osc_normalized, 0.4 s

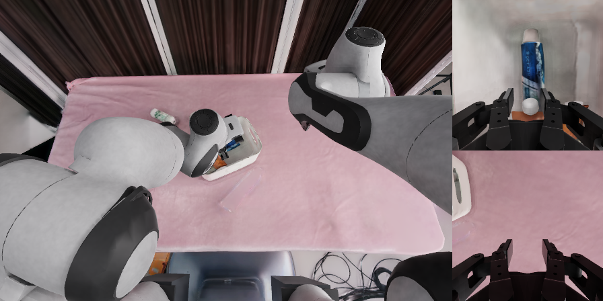R 533 -266 202, 0 0 -100, 41 -91 0, 40. L 527 31 52, 26 -6 -97, -89 -40 -21, 36. Camera 154 -23 866, 40 4 -92, 1 -100 -3

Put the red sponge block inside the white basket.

[0.000, 0.000, 0.000, 0.000, 0.000, 0.000, 0.06, -0.001, -0.002, 0.002, 0.000, 0.000, 0.000, 0.14]
